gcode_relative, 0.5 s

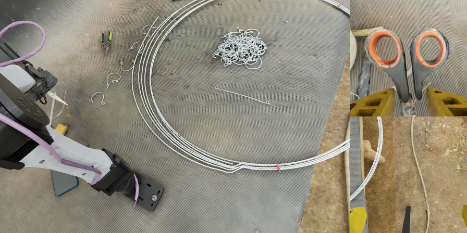R 276 -336 306, 46 0 -89, -1 -100 0, 94. L 120 703 126, 11 75 -65, 99 -16 -3, 31. Camera 53 14 568, 29 40 -87, 47 -85 -24

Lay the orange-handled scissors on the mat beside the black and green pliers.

T2 G91 G1 X70.1 Y17.2 Z-19.4 A-11.2 B1.3 C-2.4 S0.0
